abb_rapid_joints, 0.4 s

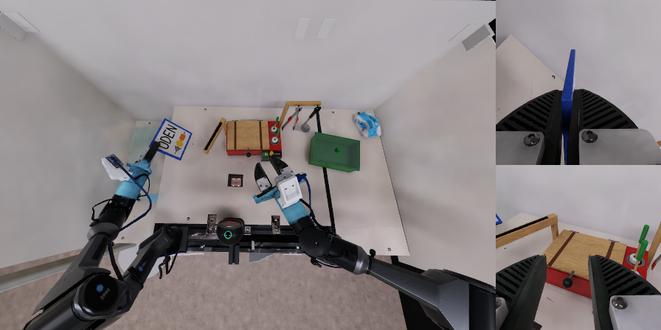R joints 67 57 -27 86 -41 -71, 254 -78 228, 87 41 -28, 43 -90 1, 35. L joints 38 70 -17 65 -56 -90, 330 319 183, 97 -18 -17, 2 -63 78, 7. Camera 115 -16 691, 28 -1 -96, 2 -100 1
T_ROB_R: MoveAbsJ [67.1,56.7,-27.4,85.9,-41.2,-70.8], vmax, fine, tool0;
T_ROB_R: g_MoveTo 35.5;
T_ROB_L: MoveAbsJ [38.2,69.7,-17.4,65.0,-56.2,-90.0], vmax, fine, tool0;
T_ROB_L: g_MoveTo 7.0;

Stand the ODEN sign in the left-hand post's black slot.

T_ROB_R: g_MoveTo 34.7;
T_ROB_L: MoveAbsJ [17.2,65.0,-17.6,43.8,-49.1,-63.6], vmax, fine, tool0;
T_ROB_L: g_MoveTo 0.0;
